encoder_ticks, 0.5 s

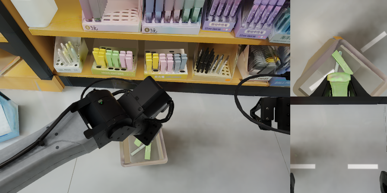R joints -13 76 97 -83 -7 -12, 275 -317 309, 49 2 -87, 2 -100 -1, 98. L joints -49 95 90 -60 -6 -12, 270 -13 204, 35 -25 -90, -58 -81 0, 21. Camera 74 -18 678, 53 4 -85, 7 -100 0
1901,2915,3156,1104,1968,1909,98,1486,3128,3077,1362,1982,1907,21

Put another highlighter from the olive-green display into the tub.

1901,2915,3156,1104,1968,1909,98,1482,3148,3094,1333,1987,1899,10
